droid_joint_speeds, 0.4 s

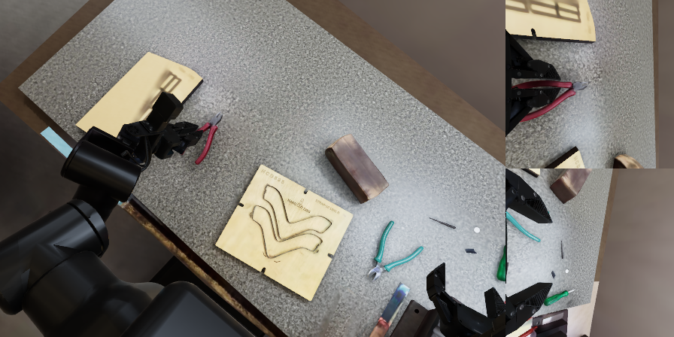R joints 1 -18 -18 -136 8 73 45, 482 -338 154, 78 21 -59, 28 -96 3, 103. L joints 26 12 23 -153 -8 85 -36, 312 352 55, 60 -5 -80, -7 -100 1, 14. Camera 204 34 930, 16 15 -98, 69 -72 0

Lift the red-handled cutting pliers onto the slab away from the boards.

[0.00, 0.00, 0.00, 0.00, 0.00, 0.00, 0.00, 0.00, -0.51, 0.34, 0.19, 0.52, 0.02, 0.14, -0.21, 1.00]
